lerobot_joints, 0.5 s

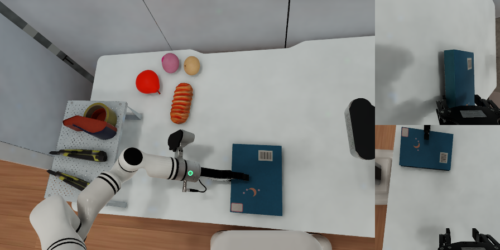R joints 75 50 16 99 -78 52 -42, 342 -215 202, 13 7 -99, 99 6 14, 48. L joints -22 -91 135 60 -122 -52 19, 258 87 41, -1 -75 -66, -2 -66 75, 63. Camera 150 -2 919, 29 26 -92, 6 -96 -26
{"right_j1.pos": 75.4, "right_j2.pos": 50.0, "right_j3.pos": 16.0, "right_j4.pos": 99.4, "right_j5.pos": -78.1, "right_j6.pos": 52.4, "right_j7.pos": -41.7, "right_grip.pos": 76, "left_j1.pos": -22.0, "left_j2.pos": -90.9, "left_j3.pos": 134.8, "left_j4.pos": 60.1, "left_j5.pos": -121.9, "left_j6.pos": -52.5, "left_j7.pos": 18.8, "left_grip.pos": 99}

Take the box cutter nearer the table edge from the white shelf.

{"right_j1.pos": 75.4, "right_j2.pos": 50.2, "right_j3.pos": 16.0, "right_j4.pos": 99.4, "right_j5.pos": -78.1, "right_j6.pos": 52.4, "right_j7.pos": -41.7, "right_grip.pos": 76, "left_j1.pos": -20.4, "left_j2.pos": -88.1, "left_j3.pos": 132.8, "left_j4.pos": 59.5, "left_j5.pos": -123.9, "left_j6.pos": -56.5, "left_j7.pos": 21.1, "left_grip.pos": 100}
